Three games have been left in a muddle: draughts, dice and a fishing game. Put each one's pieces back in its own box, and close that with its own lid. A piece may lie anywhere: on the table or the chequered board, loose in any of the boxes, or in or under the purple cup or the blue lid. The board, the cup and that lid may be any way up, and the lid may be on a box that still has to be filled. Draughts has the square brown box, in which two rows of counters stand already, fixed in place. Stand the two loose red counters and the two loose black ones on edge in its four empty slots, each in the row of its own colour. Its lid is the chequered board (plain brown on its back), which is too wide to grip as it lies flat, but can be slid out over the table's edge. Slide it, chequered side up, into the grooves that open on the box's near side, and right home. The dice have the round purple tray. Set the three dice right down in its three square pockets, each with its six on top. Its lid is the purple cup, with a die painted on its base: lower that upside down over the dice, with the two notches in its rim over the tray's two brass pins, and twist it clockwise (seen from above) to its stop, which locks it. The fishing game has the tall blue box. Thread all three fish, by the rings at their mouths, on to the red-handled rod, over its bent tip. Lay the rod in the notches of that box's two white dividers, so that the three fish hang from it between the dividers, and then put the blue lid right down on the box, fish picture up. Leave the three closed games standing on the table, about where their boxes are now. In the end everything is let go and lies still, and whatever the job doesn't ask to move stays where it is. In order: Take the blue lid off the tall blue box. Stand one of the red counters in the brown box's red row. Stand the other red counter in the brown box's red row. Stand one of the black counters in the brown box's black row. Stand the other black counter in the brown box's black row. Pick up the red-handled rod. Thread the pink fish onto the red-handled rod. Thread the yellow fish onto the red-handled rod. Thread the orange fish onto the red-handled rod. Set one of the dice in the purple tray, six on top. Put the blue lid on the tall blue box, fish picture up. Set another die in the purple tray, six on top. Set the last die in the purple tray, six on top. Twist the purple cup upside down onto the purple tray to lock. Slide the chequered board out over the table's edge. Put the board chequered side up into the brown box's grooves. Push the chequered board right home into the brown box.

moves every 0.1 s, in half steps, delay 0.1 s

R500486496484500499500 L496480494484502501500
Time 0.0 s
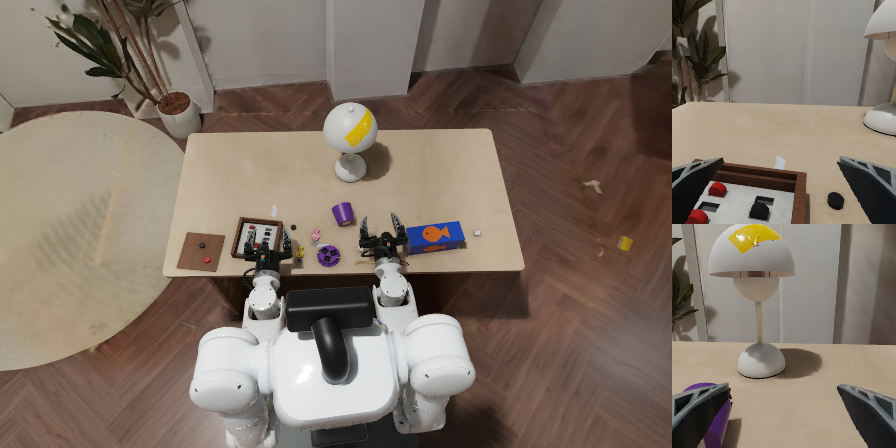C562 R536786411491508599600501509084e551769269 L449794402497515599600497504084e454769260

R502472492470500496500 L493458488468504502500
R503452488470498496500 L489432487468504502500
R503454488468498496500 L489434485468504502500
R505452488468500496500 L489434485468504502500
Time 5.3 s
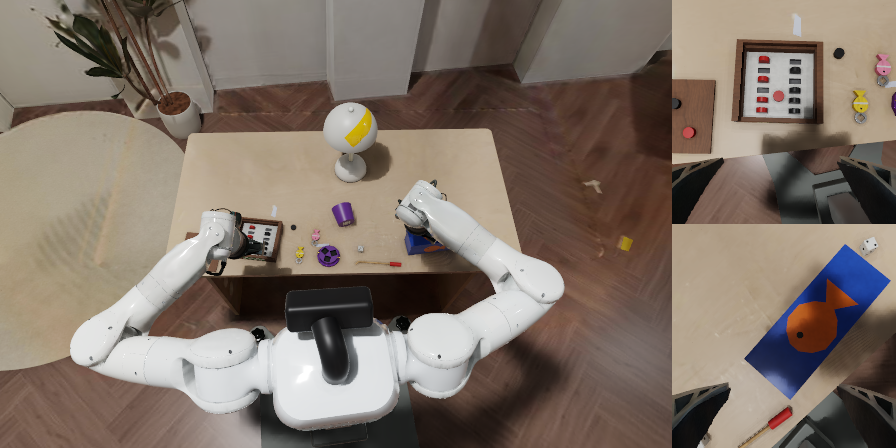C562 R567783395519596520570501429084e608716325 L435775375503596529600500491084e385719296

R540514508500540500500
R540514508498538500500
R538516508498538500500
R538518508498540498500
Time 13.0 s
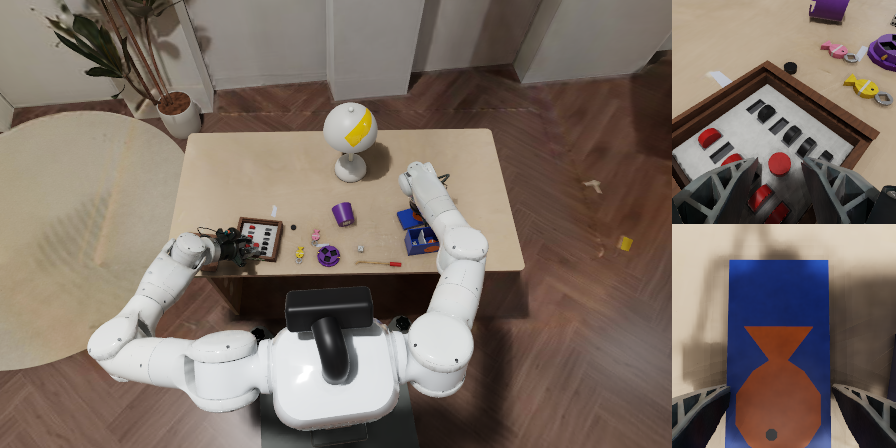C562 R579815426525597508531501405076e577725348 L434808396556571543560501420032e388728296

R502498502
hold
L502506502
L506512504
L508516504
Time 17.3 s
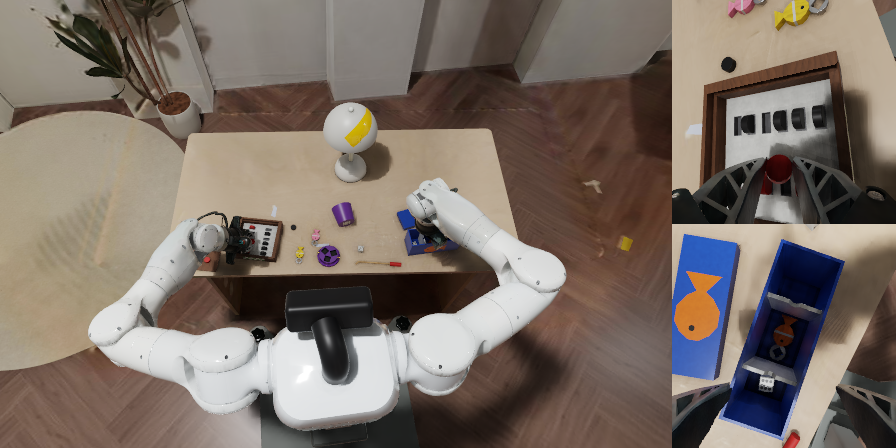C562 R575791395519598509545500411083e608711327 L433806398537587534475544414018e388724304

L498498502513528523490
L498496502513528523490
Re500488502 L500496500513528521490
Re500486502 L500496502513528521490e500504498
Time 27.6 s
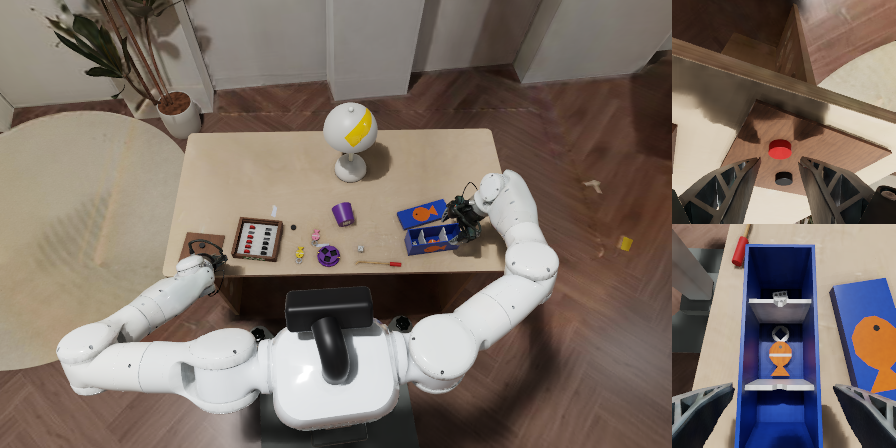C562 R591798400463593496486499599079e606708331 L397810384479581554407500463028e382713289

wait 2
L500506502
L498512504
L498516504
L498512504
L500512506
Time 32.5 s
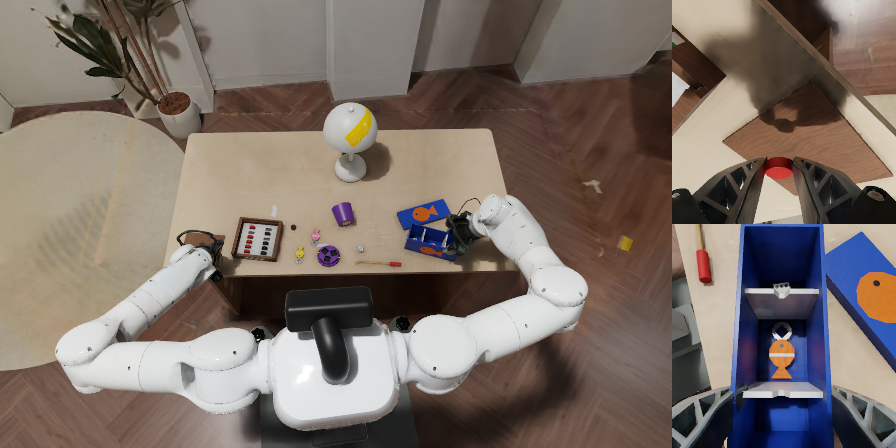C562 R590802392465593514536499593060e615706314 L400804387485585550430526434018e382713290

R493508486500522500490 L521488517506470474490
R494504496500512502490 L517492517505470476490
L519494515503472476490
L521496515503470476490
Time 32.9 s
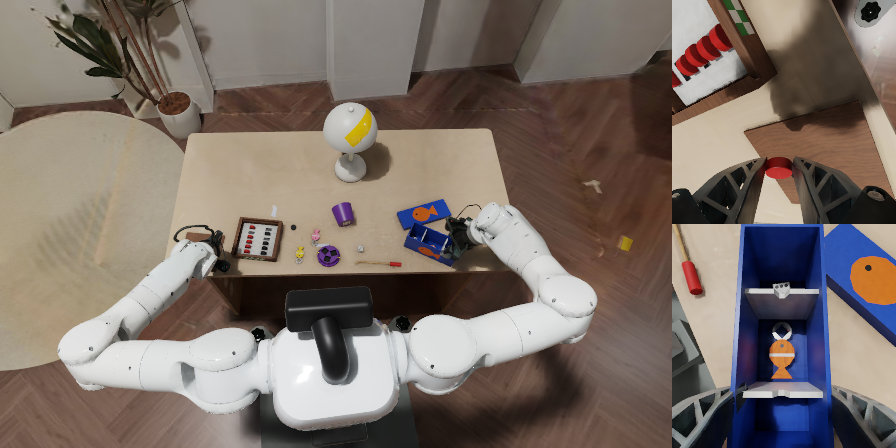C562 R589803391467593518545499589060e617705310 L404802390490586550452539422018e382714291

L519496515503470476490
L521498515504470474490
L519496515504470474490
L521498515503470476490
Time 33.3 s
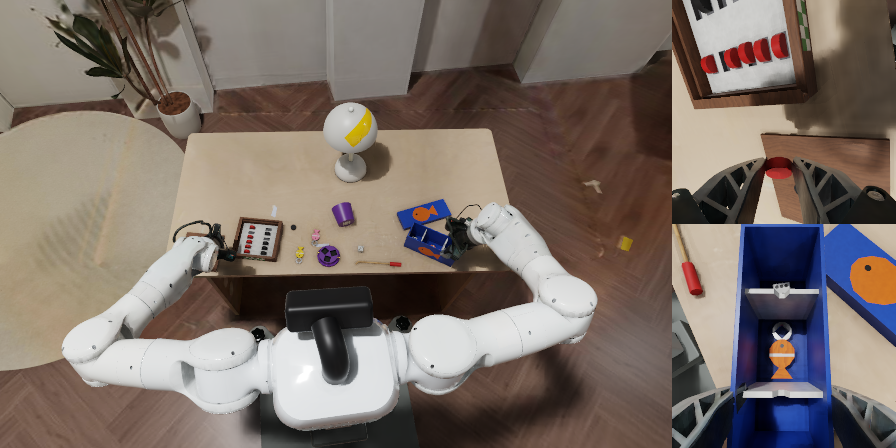C562 R589803391466593518546499589060e617705310 L409800394495586550482549414018e383716293

L519498515503470476490
L521500515504470474490
L517500515503470476490
L519502515503470476490
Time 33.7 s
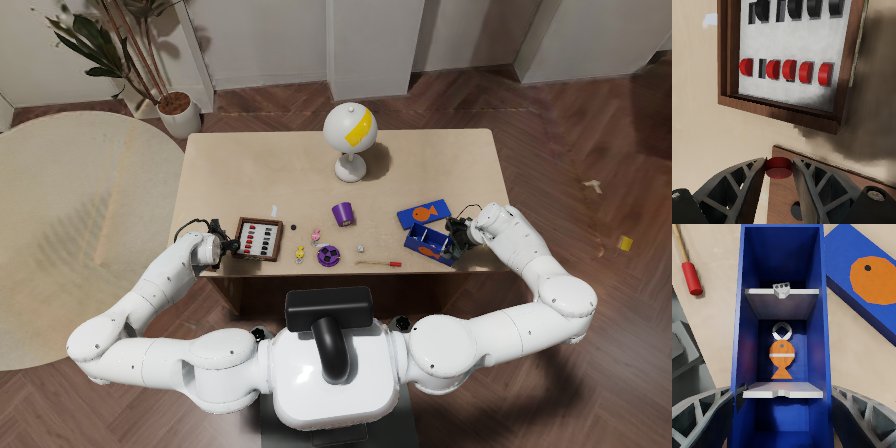C562 R589803391466592518546499589060e617705310 L413800397500586552510551415018e384719294

L519502513503470476490
L519502513503470476490
L519502513503470476490e510532499
L519504513503470476490e510534497
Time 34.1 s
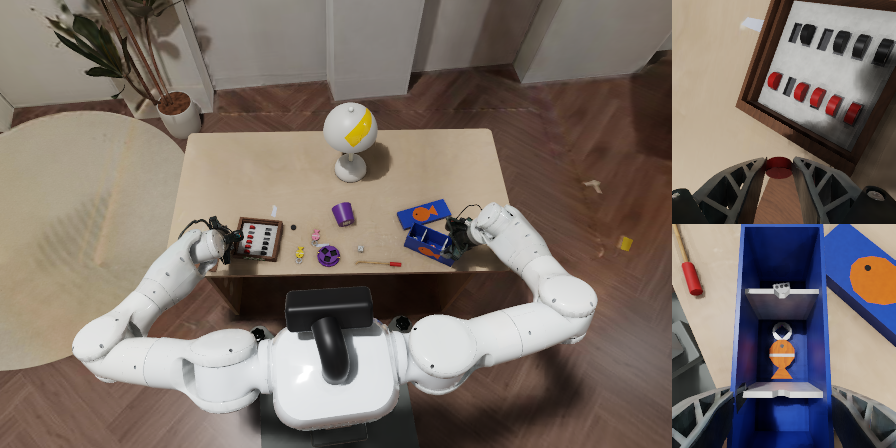C562 R589803391466592518546499589060e617705310 L417799400503584554537550422018e385723295

L521506511504470474490
L519506513504470474490
L519506513502470474490
L517508513501470476490
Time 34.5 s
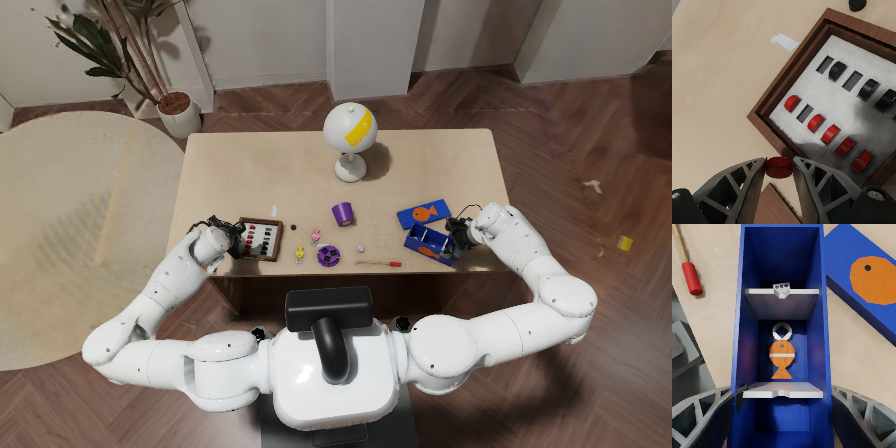C562 R589803391466592518546499589060e617705310 L421799402507582557559543432018e388728294

L517508513503470476490
L519510511502470474490
L519510509502468474490
L517510511503468476490
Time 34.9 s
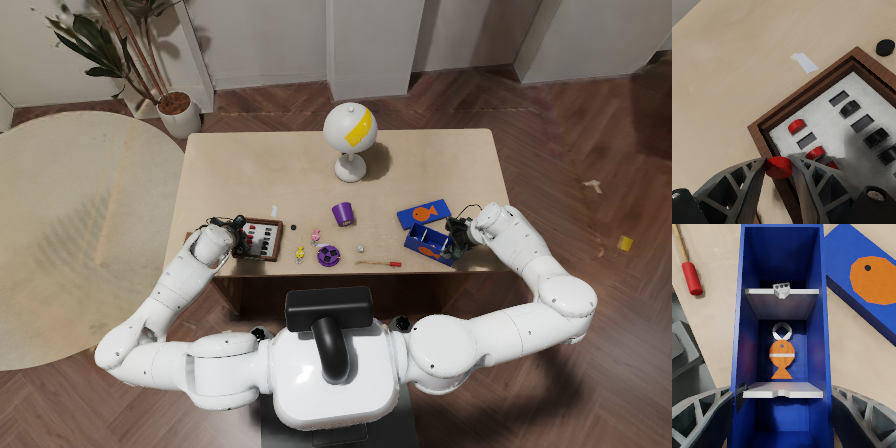C562 R589803391466592518546499589060e617705310 L425799406508579561580532448018e391736294

L519514509501470476490
L519516509502470474490
L517516511502470474490
L516520507502468474490e528534496
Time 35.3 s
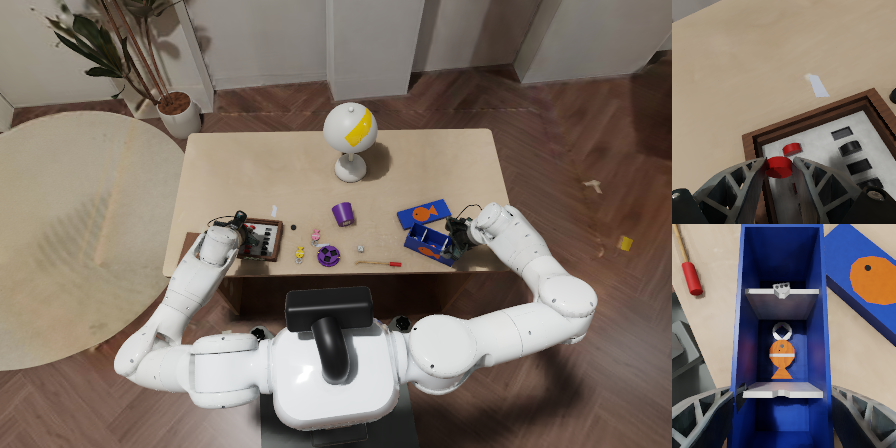C562 R589803391466592518546499589060e617705310 L429801409509575565594514471018e398746293

L514522507502470474490e526530496
L506518502501484486490
L502520498498490492490
L498518498500492496490
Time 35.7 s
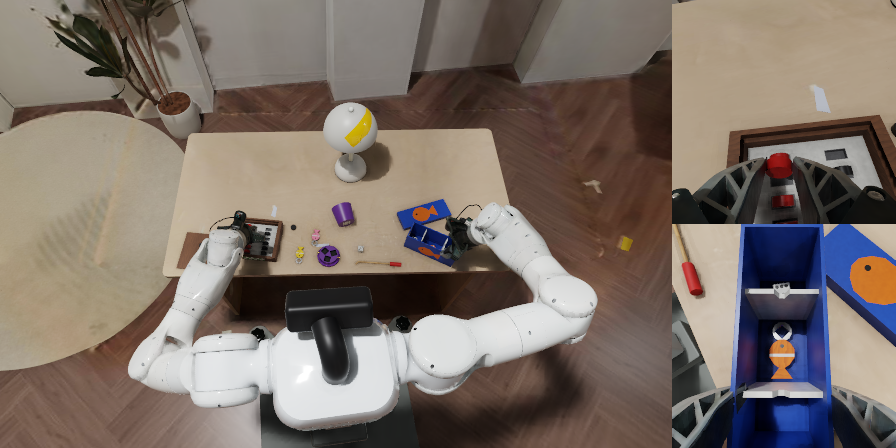C562 R589803391466592518546499589060e617705310 L430803410508574567598506481018e401750292

L502522496500492494490e502502500
L502522496498492494490e500498500
L498524496498494496490
L500518500500494496490
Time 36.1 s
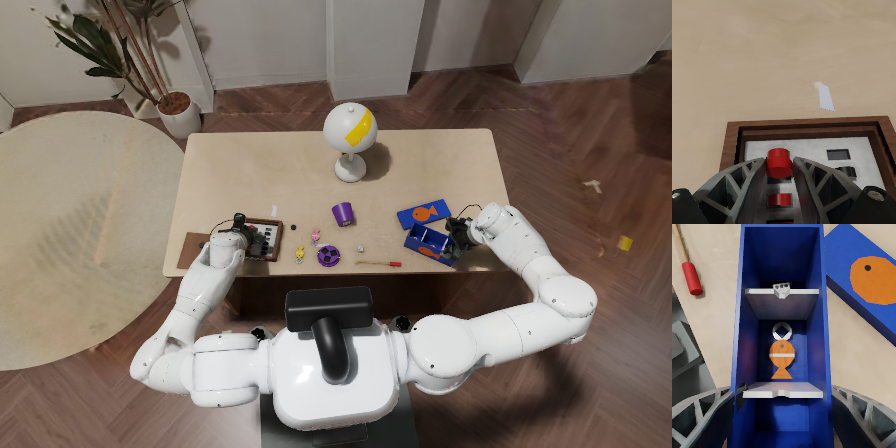C562 R589803391466592518546499589060e617705310 L430806410508573568599502487018e402750292

L502516496
L502510496
L500506498
L500506498
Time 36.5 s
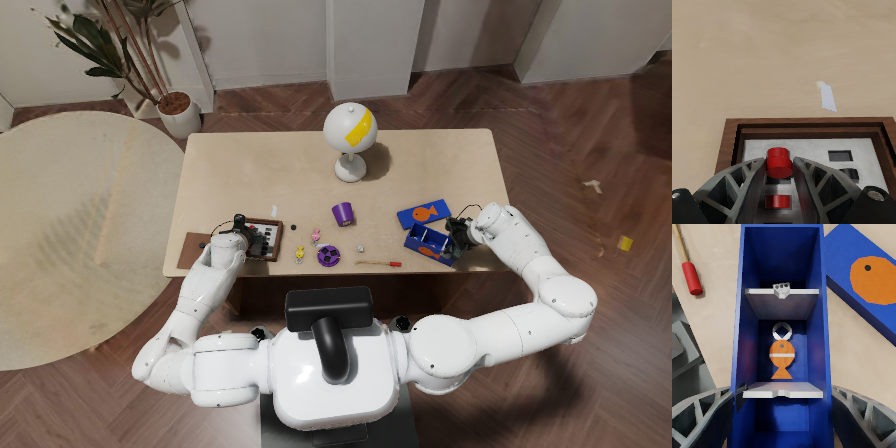C562 R589803391466592518546499589060e617705310 L431808410508573568599500488018e403751291

L500506498
L500506498
L500504498
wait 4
L498508498
L498514496
L500514494498500500490
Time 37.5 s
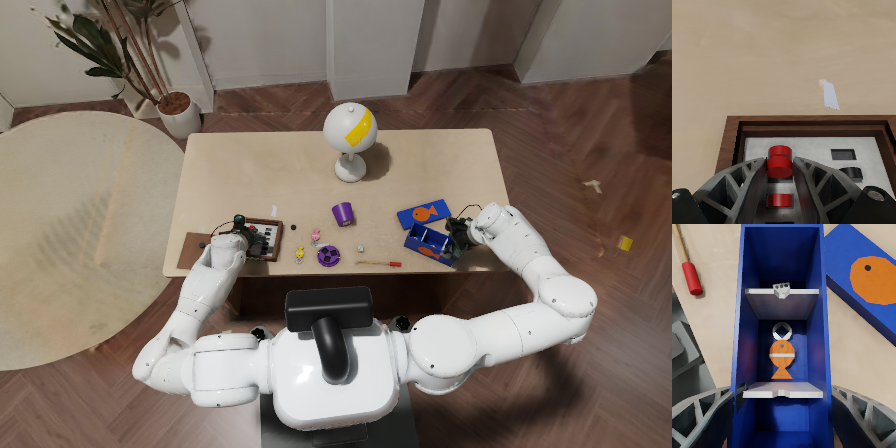C562 R589803391466592518546499589060e617705310 L430810409507573568599500489018e403751291

L502512496
L502512498
L502510500
L502506502
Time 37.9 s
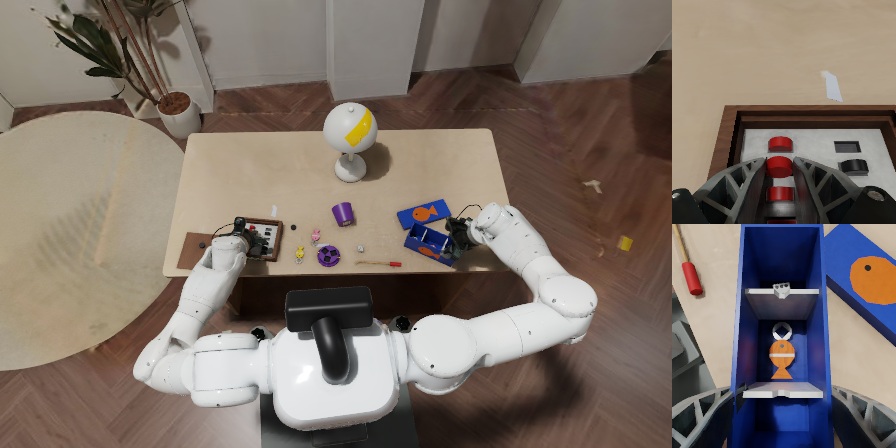C562 R589803391466592518546499589060e617705310 L430812409507573568599500489018e403752291

L502504502
L502504502502500498490
L502504500518500497490
L502504496532502496490e488494461
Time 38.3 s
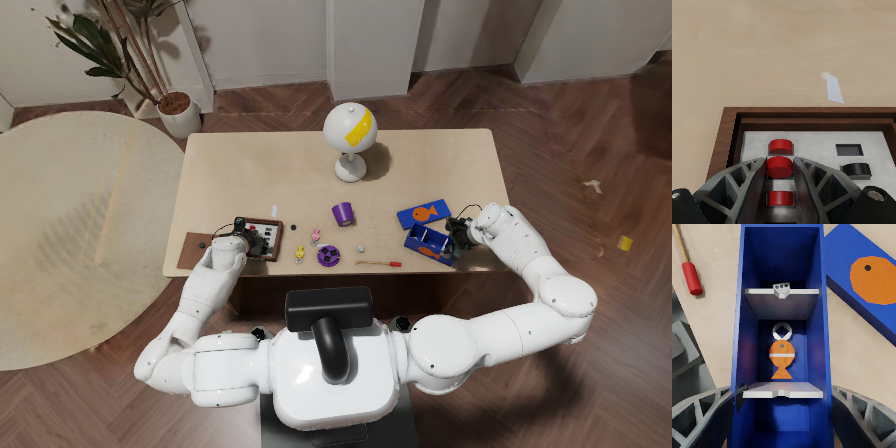C562 R589803391466592518546499589060e617705310 L430811411508568573599500489018e403752290

L501510486518502497490e490494473
L499510488
hold
hold
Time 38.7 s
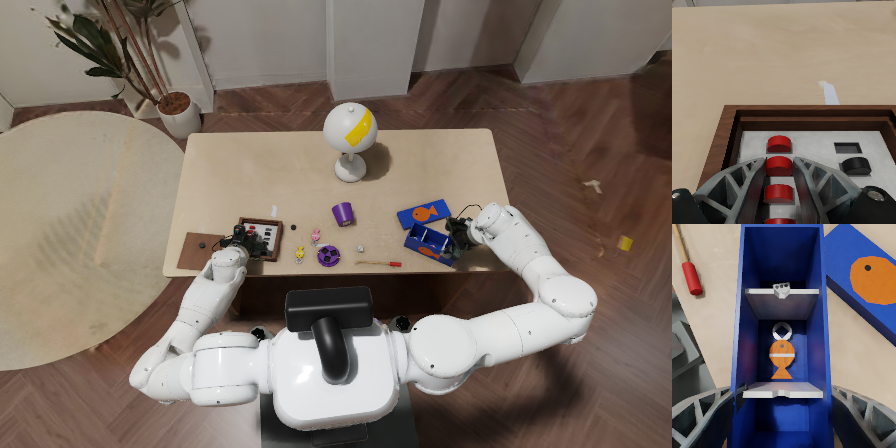C562 R589803391466592518546499589060e617705310 L430812409509562578599500489018e402751286

L500498500500500500514
L500496500500500500507
hold
hold
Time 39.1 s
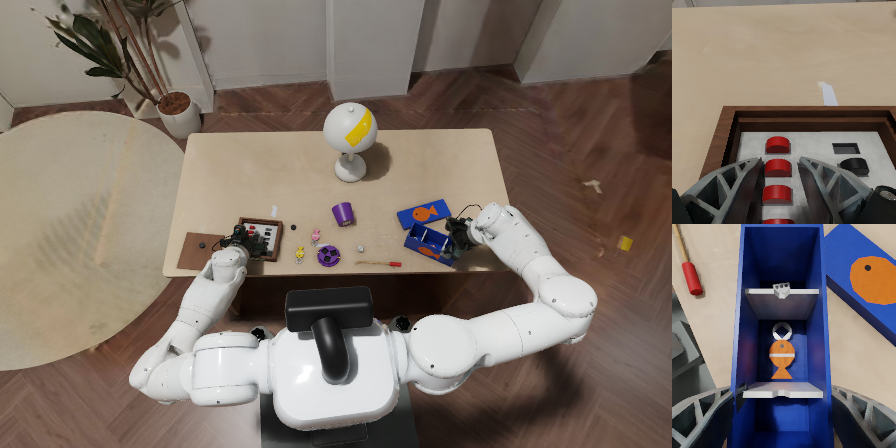C562 R589803391466592518546499589060e617705310 L431812409509562578599499489025e402751286

hold
hold
hold
R500500500500500500519
R500500500500500500519
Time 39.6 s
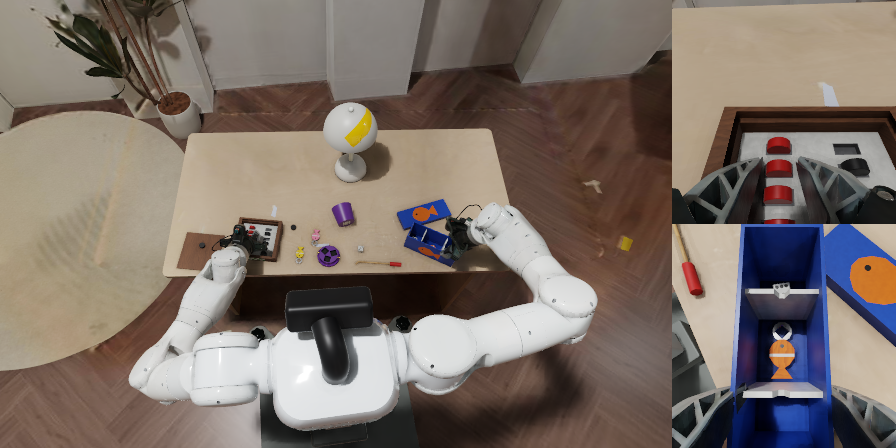C562 R589804390467593517546500589070e617705310 L431812409509562578599500489025e402751286

R498496502502500500513
R498494506
R500494506
R500496506
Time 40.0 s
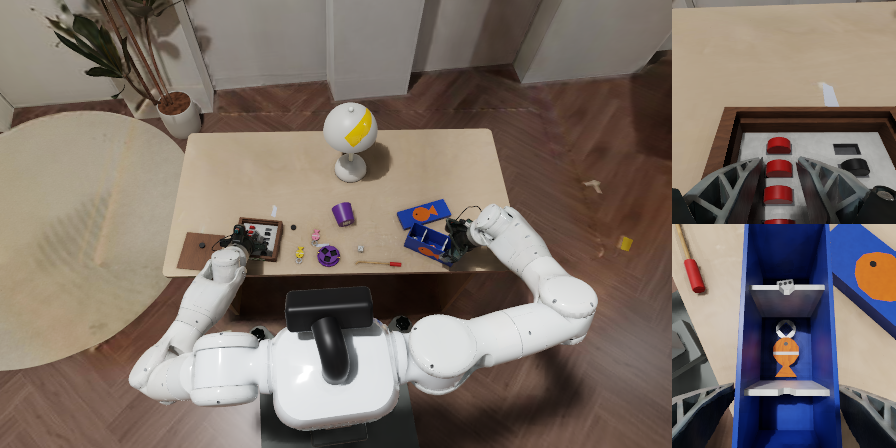C562 R589803390466593517546500589077e617705310 L431812409509562578599500489025e402751286

R500496504
hold
hold
hold
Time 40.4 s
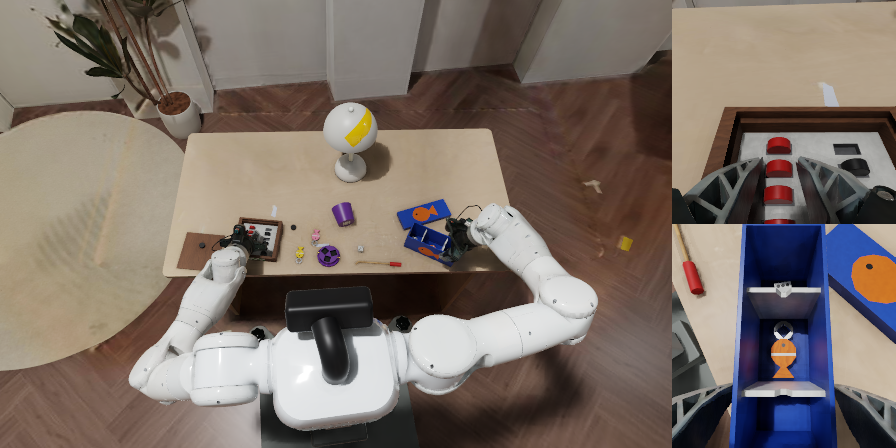C562 R589803390467593518546499589077e617706309 L431812409509562578599500489025e401750285

hold
R502502500507498514500 L497476488500504500500
R506506498514498529500 L493452476
R521514489514504529500 L470450472504514500500
R519516487512504527500 L452464471504522500500
R513512489509502523500 L441480476502518502500
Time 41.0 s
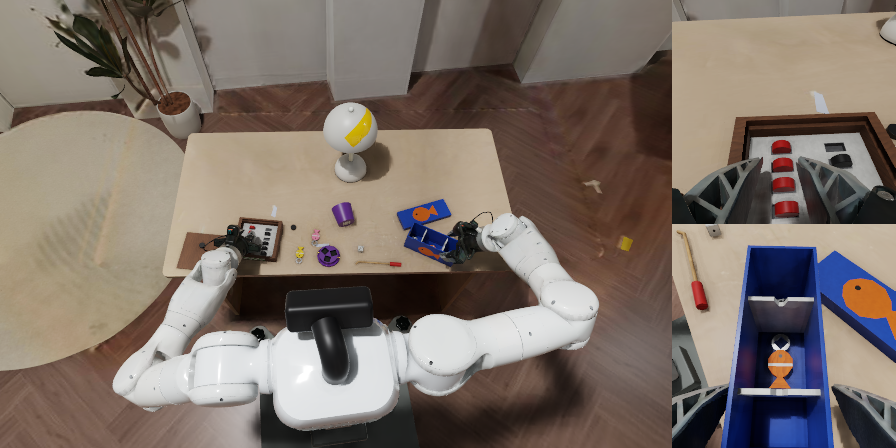C562 R590803391446579530546498589077e618707308 L424803404518561577597499478025e394741281

R511514489507500520500 L441488480502516500500
R507512490509498523500 L435494478502520500500
R511514489507500520500 L427496480502518502500
R513516491509500521500 L427500482502518502500
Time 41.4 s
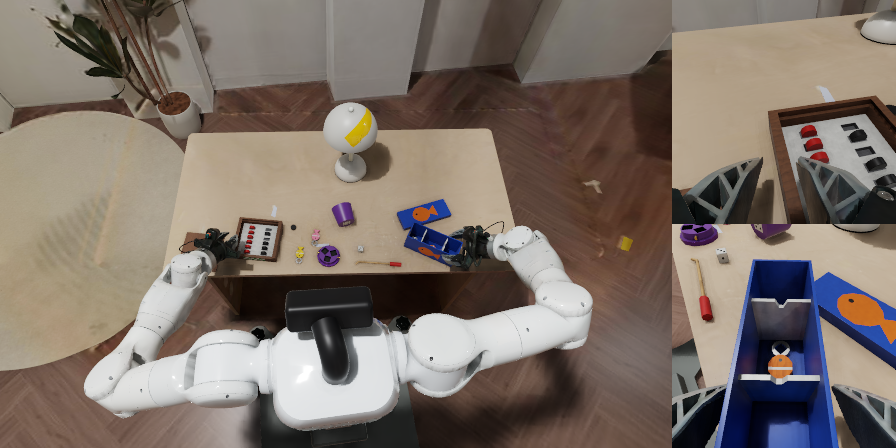C562 R591804390434566535545498589077e616711310 L413801400530559575593499464025e388731279

R509514490511500523500 L427504482502520500500
R511516489507500520500 L425506485500518502500
R511516489507500520500 L426508490502518502500
R508514492509500521500 L434508492502518500500
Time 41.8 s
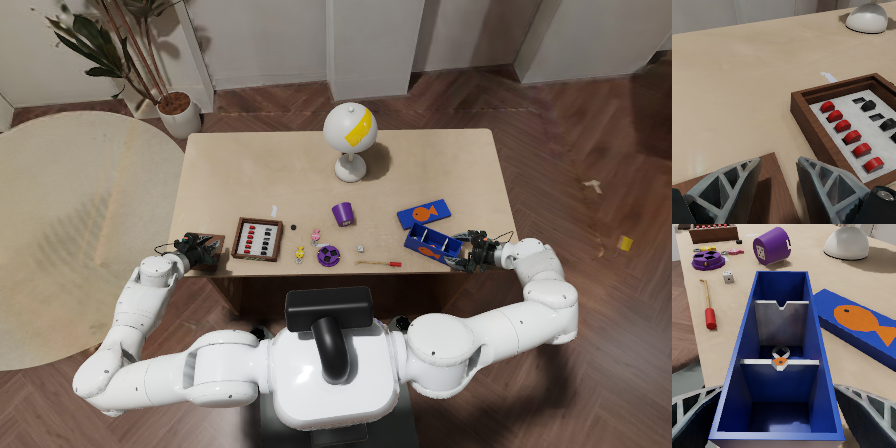C562 R592804390425553539545498589077e614717313 L401801396540558571587500451025e386728280

R509516490507500516500 L440512492502512500500
R508512492505500512500 L456508495502510500500
R504508494502500506500 L472518500502508500500
R502508496 L482520507502506498500
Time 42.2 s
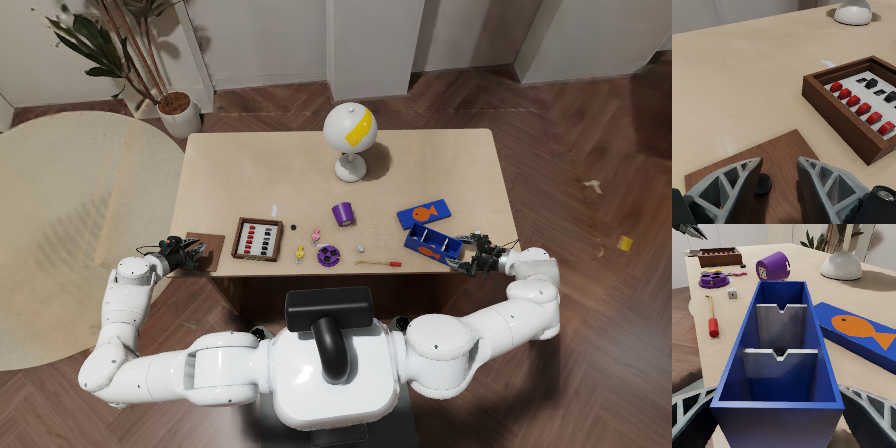C562 R593806389420544541545499589077e610724316 L392804395546558568582500443025e388731285

R500504498 L490522505500506498500
L490516505500506500500
L494514506
L496512506502504500500
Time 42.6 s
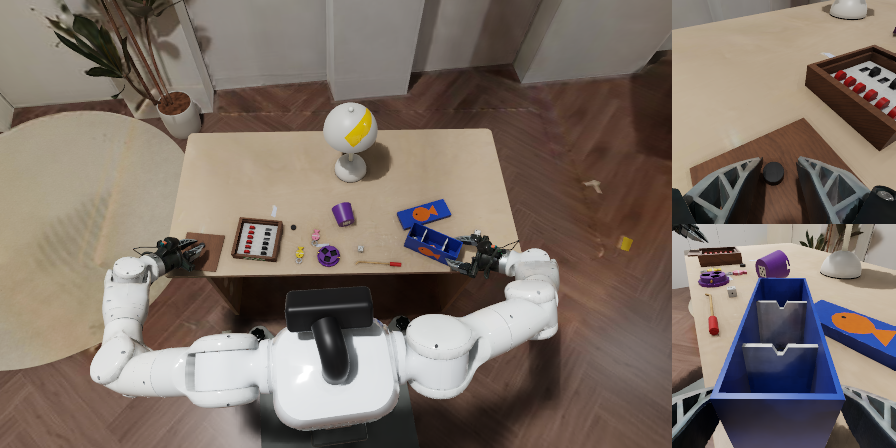C562 R593806389420544541545499589077e610725316 L390807396548557566581500441025e390735289

L496514504502506498500
L494514504
L496510504
L502504502
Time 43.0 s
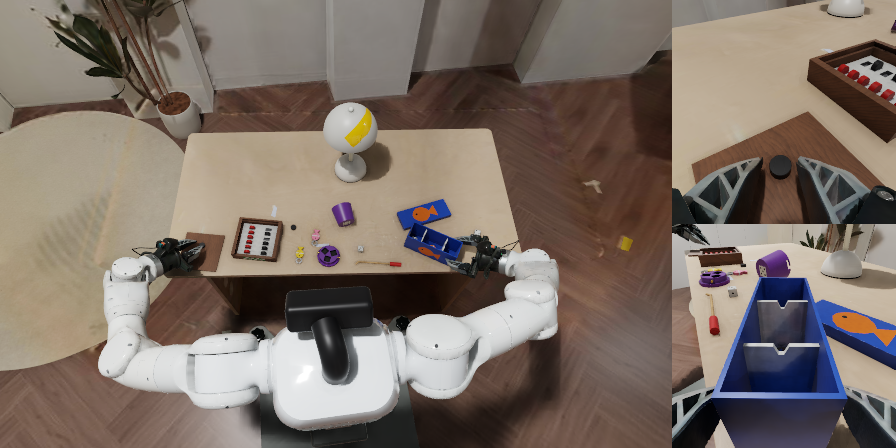C562 R593806389420544541545499589077e610725316 L388809396550557566579500439025e391737292

Re503504490 L504502500
Re503504490 L504502500
L504502500
L504502500
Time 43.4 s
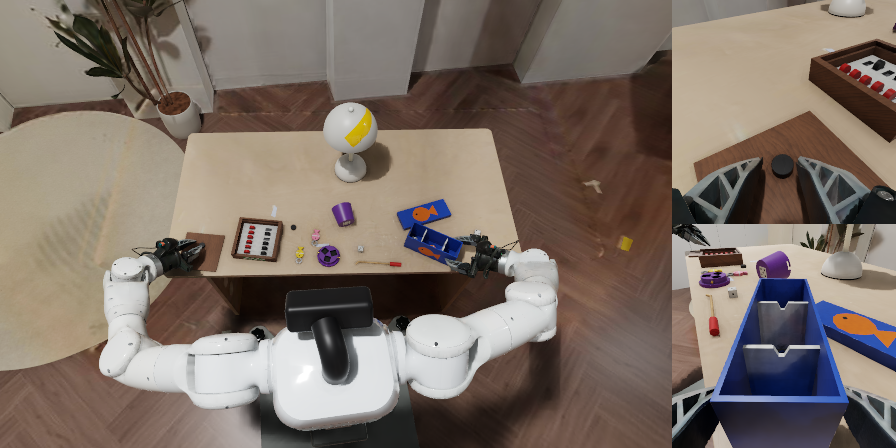C562 R593806388420543541545499589077e610725315 L388809396550556565579500439025e391737292

hold
hold
hold
hold
